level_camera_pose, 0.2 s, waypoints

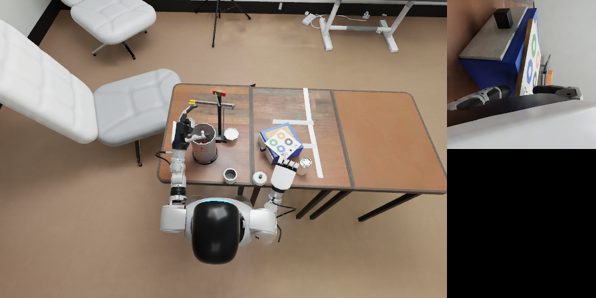R 272 979 504, 16 29 94, 6 -96 29, 28, tips -20 114 169, -21 154 174, -20 111 95, -39 113 88, -57 125 83. L -87 789 566, 88 -43 19, -38 -41 83, 104, tips 4 71 174, 4 198 174, 13 112 98, 34 115 95, 53 125 92. Camera 1067, 0 87 49, 100 0 0
R568745376516529594506404529028t500500500i500500500m500500500r500500500l500500500 L478697392588457519462459583104t500500500i500500500m500500500r500500500l500500500

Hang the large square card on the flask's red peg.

R569745379517530594505405529023t500501500i500499500
